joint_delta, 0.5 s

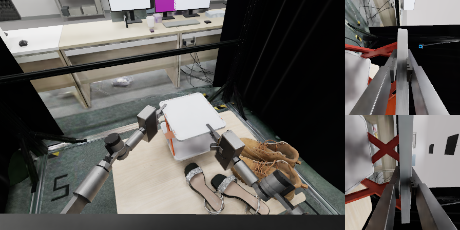R joints 108 -70 -122 -87 -24 4 -40, 608 -160 216, 90 43 -1, 1 0 100, 11. L joints -103 -112 102 -68 -87 12 16, 738 40 215, 86 -50 -1, 1 0 100, 11. Torso joints 533. Base. Camera 142 2 779, 69 0 -72, 0 -100 1

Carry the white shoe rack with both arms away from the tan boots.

R500500500500500500500489 L500500500500500500500489 B490523500
